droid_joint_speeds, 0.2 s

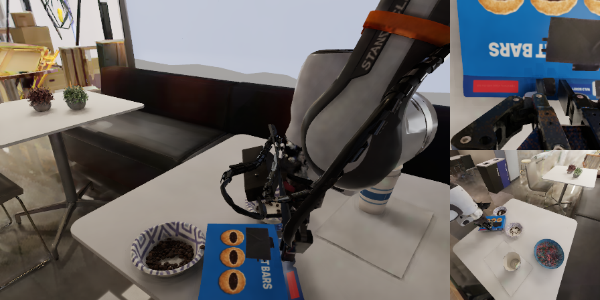R joints 31 24 -12 -142 35 169 132, 468 115 64, 8 5 -100, 55 -83 0, 20. Camera 324 506 445, 53 -74 -41, -81 -58 -1

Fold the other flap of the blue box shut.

[-0.23, 0.13, 0.26, 0.01, 0.19, 0.16, -0.20, 0.77]
